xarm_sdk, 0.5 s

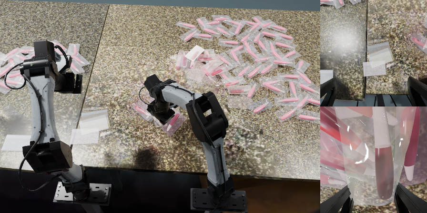R 331 -18 47, 12 10 -99, -65 -75 -15, 56. L 278 312 305, 46 1 -89, 2 -100 0, 98. Camera -357 -56 1102, 58 3 -81, 5 -100 0
right.set_servo_cartesian([330.7, -17.6, 47.4, -171.3, -1.6, -41.1])
right.set_gripper_position(482)
left.set_servo_cartesian([278.0, 312.3, 304.8, -179.8, -27.1, 1.3])
left.set_gripper_position(850)

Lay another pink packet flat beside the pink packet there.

right.set_servo_cartesian([345.8, -17.2, 98.9, -166.8, -2.7, -41.2])
right.set_gripper_position(433)
left.set_servo_cartesian([278.1, 312.2, 305.0, -179.8, -27.2, 1.3])
